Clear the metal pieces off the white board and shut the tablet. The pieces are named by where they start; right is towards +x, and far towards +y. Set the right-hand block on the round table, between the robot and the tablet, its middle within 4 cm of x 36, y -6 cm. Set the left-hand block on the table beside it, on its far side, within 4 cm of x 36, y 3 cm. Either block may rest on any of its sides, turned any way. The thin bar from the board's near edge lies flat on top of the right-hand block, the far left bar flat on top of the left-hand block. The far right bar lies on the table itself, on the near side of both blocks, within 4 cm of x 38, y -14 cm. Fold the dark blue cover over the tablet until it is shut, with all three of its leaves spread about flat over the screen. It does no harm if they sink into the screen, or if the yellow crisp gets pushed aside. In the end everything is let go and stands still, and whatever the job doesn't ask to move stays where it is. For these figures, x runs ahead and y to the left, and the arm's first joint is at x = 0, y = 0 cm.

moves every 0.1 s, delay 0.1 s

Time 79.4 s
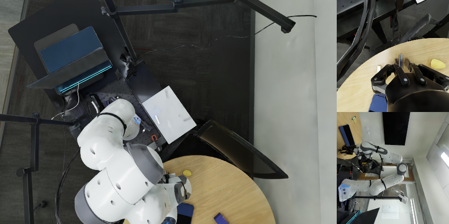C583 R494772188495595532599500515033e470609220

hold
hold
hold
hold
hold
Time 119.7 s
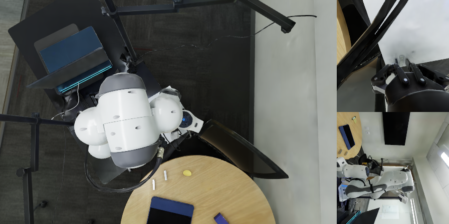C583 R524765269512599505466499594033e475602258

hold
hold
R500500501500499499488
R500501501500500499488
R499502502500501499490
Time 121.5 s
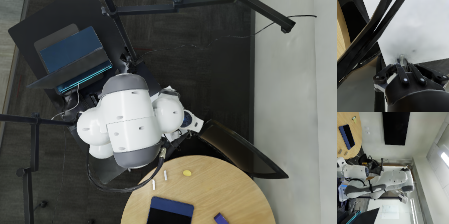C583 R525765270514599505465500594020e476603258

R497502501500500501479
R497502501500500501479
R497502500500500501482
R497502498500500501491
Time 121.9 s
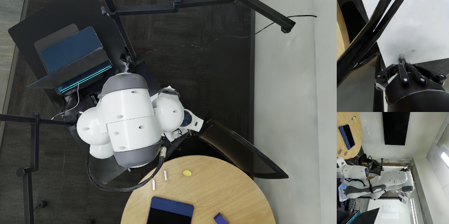C583 R525765270514599505465500594009e475602258

R497502497500500501491
R497502497500500501491
R497502497
R497502497
R497502497
R497502497
R497502497
R497502497
R497502497
R497502497
R497502497
R497502497
R497502497
R497502497
R496496497
R496489497
R493471491500503502491
R491454484499505503491
R484454458499516505491
R478460433497526506491
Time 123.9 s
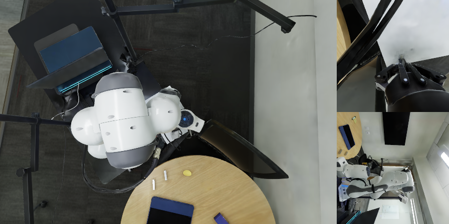C583 R525760268512599506470498595009e469599258

R469472416497533507491
R463483409497537508491
R459490409499538508491
R458493413500539508491
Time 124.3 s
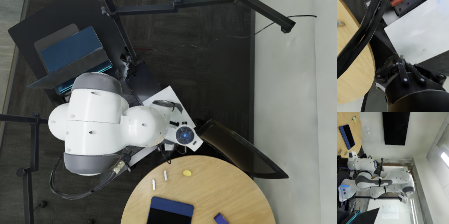C583 R520755247508600501500499600009e458595255

R457494416501539506491
R456494419501539505491
R454495422501539504491
R453496423501538503491
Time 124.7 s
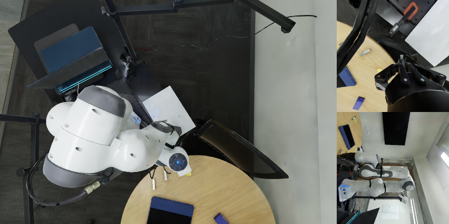C583 R507755218503600499544500590009e454595248

R452497425501538502491
R451499426500538501491
R448502428500538500491
R447505429499538499491
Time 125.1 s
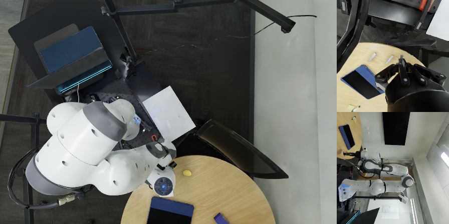C583 R494754197502600497572500570009e451595242

R445507430497537498491
R445508430496537498491
R443511433495537498491
R443513435494536498491
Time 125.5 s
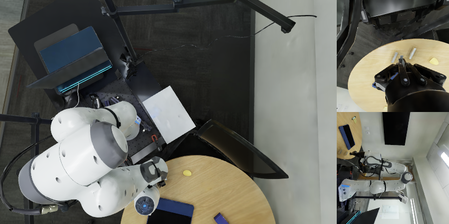C583 R475756174502600492594501534009e450597232

R454525448495529498491
R465537460496522499491
R482540477498514499491
R495540488500508499491
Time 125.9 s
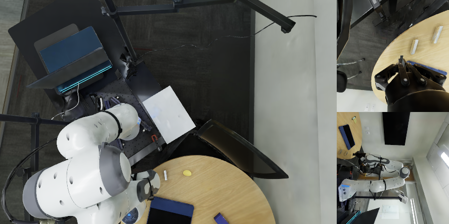C583 R461763160500599485600501510009e451603221

R503531494500505499491
R505521495500503499491
R505513495
R504508496
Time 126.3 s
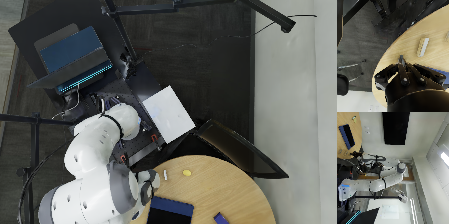C583 R461771160499599486600502508009e453609211

R503503496
R503501497500502498491
R503499497500502498491
R502498497
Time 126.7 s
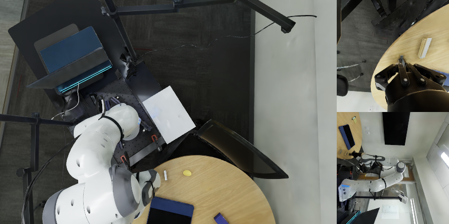C583 R461773160499599486600502508009e454610209

R502498497
R502498498
R503498498
R503498498
R503498498
R502498498
R502498498
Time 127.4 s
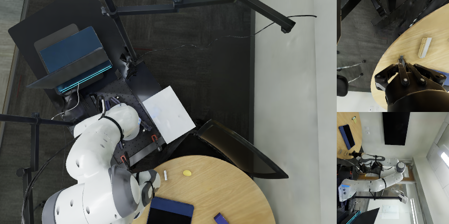C583 R462773160500599486600501507009e454610209

R501498498
R501498498
R501498499
R501498499
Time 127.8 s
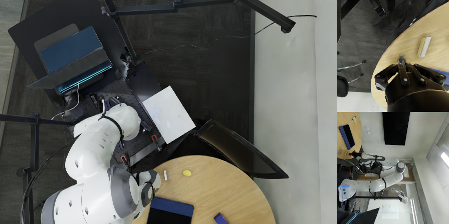C583 R462773159500599485600501506009e453610208

R500498499
R500498499
R500498499
R500498499
R501498500
hold
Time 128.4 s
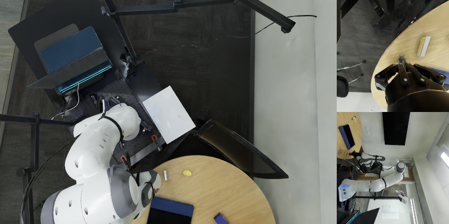C583 R462773159501599485600500505009e453610208

hold
hold
R499498500
R499498500
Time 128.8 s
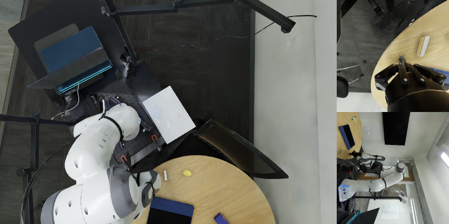C583 R462773159501599485600500505009e453610208

R499498500501499500524
R499498500501499500524
R499498500501499500523
R499498501501499500514
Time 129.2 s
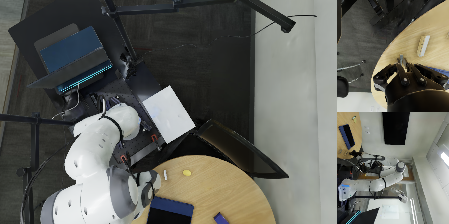C583 R462773159501599485600500505023e453610208

R499499501501499500505
R500499501
R500499501
R500499501
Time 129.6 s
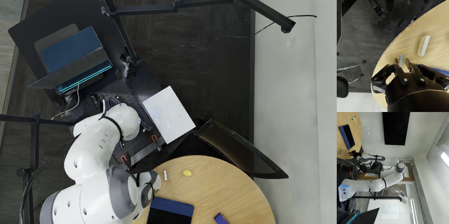C583 R462773159501599485600500505033e453610208

R500499501
R499499501
R499499502
R499499502
R500491502
R500484502
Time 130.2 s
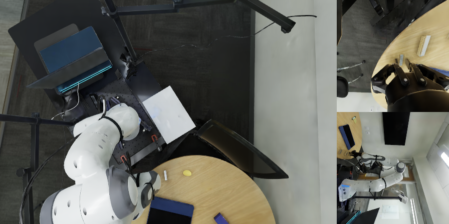C583 R462773159501599485600500506033e452610209

R501465502
R501447503
R506431504503500501540
R512421507504500501540
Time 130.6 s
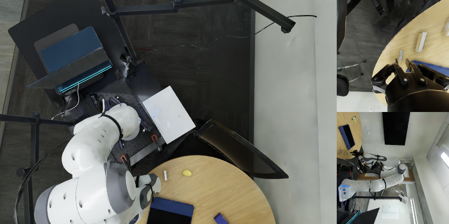C583 R462766156501599486600500506034e451606215

R520421510505500500540
R522427513506501499540
R516445513505502499534
R509460510504502500525
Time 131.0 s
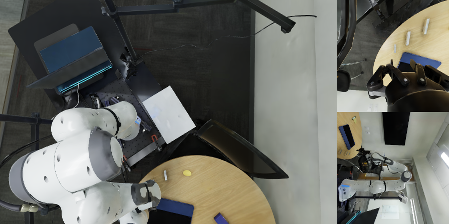C583 R468743156501600491600500508072e444596235

R503478507503502501516
R500490506502502502507
R499497505501502502500
R499500504501502502500
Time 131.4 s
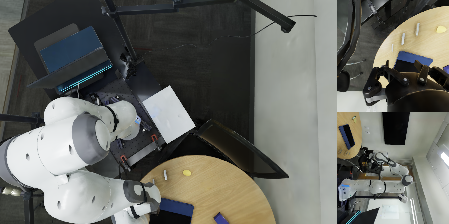C583 R469738157502600492600498508088e440594242

R499500504
R498500504
R498500504
R498500504
R499500504
R499500504
R499500504
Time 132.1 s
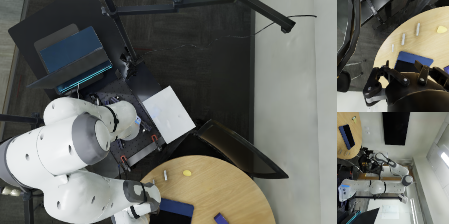C583 R469738157502600492600499507088e439594242

R499499503
R499499503
R499499503
R499499503
R499499503
R499499502
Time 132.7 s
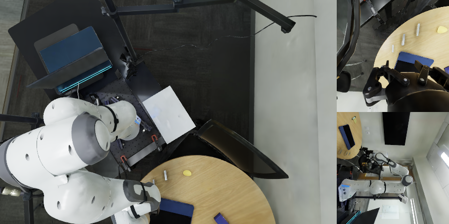C583 R469738158501600492600500507088e439594242

hold
hold
hold
hold
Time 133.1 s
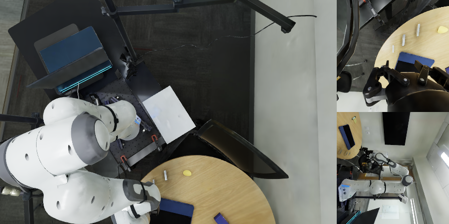C583 R469738158500600493600500506088e439594242

hold
hold
hold
hold
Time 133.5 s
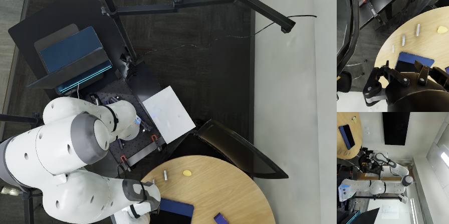C583 R469737158500600493600500506088e439594242

hold
hold
hold
hold
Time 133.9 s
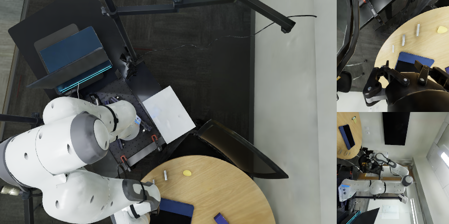C583 R469737158500600493600500506088e439594242

hold
hold
hold
hold
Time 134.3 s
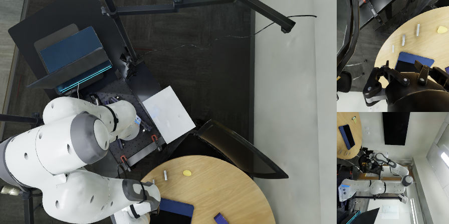C583 R469737158500600493600500506088e439594242

done
